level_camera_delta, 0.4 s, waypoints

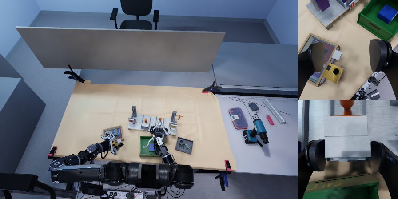R 90 1185 527, 12 69 71, 99 0 -17, 65. L -195 1092 397, 65 53 55, 64 0 -77, 69. Camera 1255, 1 83 55, 100 -1 0

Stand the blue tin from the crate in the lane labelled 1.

R495459470498490499501 L500500500500500500501
